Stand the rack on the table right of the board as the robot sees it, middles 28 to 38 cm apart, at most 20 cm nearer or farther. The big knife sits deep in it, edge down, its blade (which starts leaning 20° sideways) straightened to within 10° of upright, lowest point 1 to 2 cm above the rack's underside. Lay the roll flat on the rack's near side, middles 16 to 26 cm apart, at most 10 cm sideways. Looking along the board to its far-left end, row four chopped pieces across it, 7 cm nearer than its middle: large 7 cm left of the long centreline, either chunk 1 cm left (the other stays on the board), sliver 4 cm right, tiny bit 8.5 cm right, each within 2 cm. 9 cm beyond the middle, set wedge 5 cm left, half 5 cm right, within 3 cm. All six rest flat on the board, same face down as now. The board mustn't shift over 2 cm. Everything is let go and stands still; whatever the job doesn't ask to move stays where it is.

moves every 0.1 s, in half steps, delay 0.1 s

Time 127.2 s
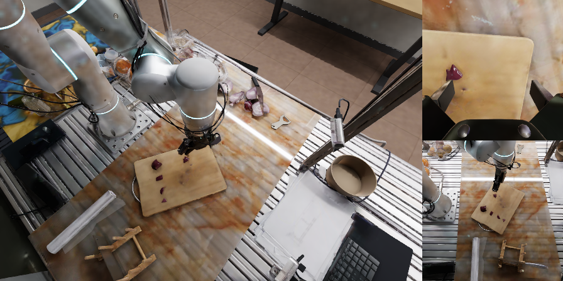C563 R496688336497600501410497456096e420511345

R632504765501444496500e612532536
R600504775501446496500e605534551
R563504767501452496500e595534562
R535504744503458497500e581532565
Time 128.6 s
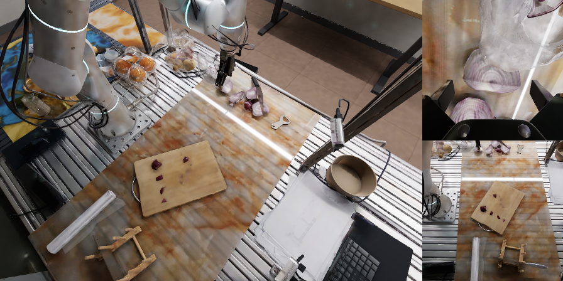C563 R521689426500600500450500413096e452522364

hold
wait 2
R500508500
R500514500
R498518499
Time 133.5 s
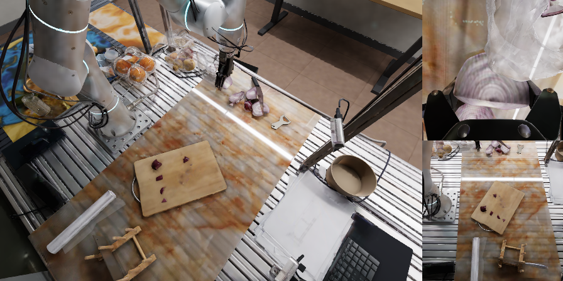C563 R520690425499600500450500413081e452522364

R509462503
R511460504
R509460503
R511466504
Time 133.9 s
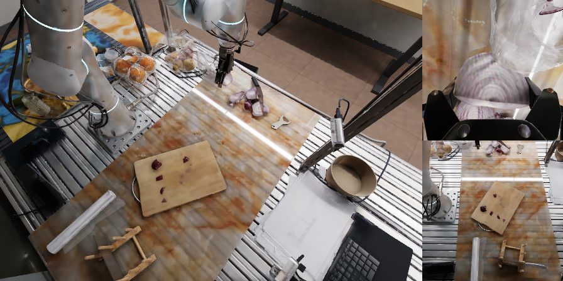C563 R520684425499600500450500413081e449520363

R511478504
R508488503
R506494500
R506494500
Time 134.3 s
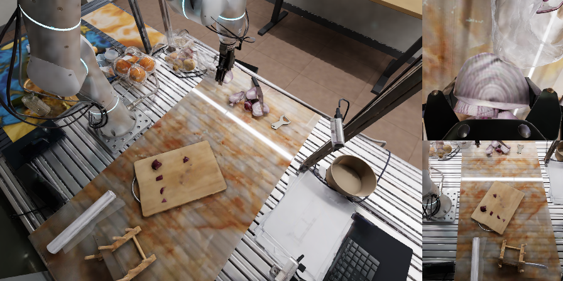C563 R521681425500600500450500413081e447518362

R506494500
R506496500
R506494500
R504496501
R504496501
R504496501
R504496501
R504496501
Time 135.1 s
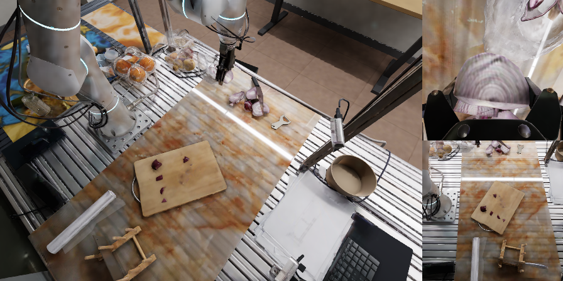C563 R521681425500600501450500413081e447518362

R504498499
hold
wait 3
R509506465499510502490e496500492
R524518368499542504490e484494473
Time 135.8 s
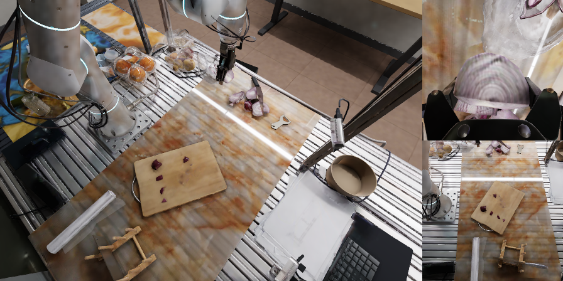C563 R521681425500600501450501414081e446518361

R531532237497582503490e466488447
R519526288497562503490e472490460
R483532234496576505490e463488455
R445528171499610502490e444484444
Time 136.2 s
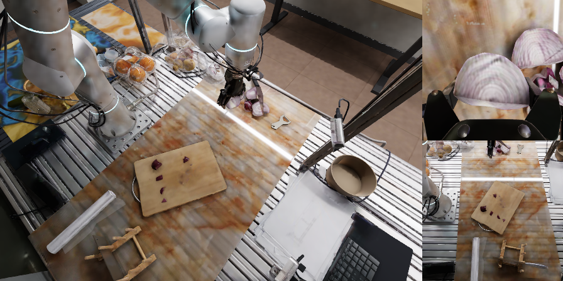C563 R526685388499600501418499443081e441517354

R450522222495584502490e454488456
R403522222495586502490e450488461
R371512240499600497490e441486464
R387510283497576501490e455490473
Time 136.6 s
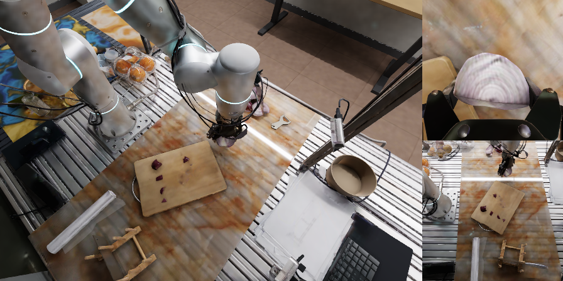C563 R516688335500600501400500504081e433515346

R386510340497558501490e464492481
R423502406499542497490e472494488
R437502426499528502490e480496491
R477504481499506502490
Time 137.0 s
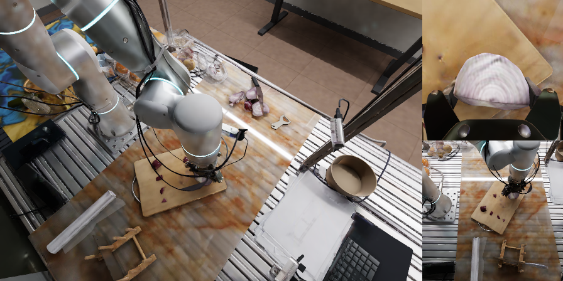C563 R497689303501600500410501543081e425513342

R501502504
R501500504
R496502505
R499502504
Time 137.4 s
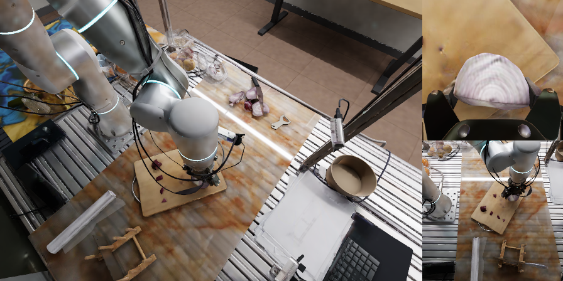C563 R495689302501600500410501544081e425513341

R499502504
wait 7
R500504500
R500508500
R498510499
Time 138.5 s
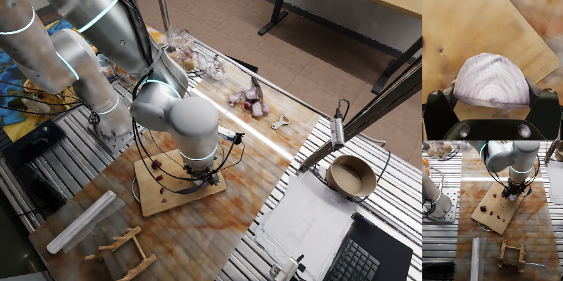C563 R496690302501600500410501544081e425513341

R496512501
R498510499
R498510499
R498508499
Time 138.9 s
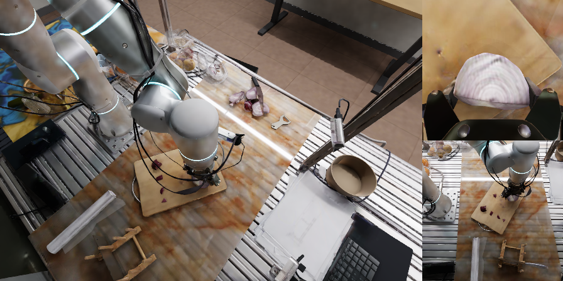C563 R496691303501600500410501544081e426514341

R498508499
R498508499
R496510499
R496510499
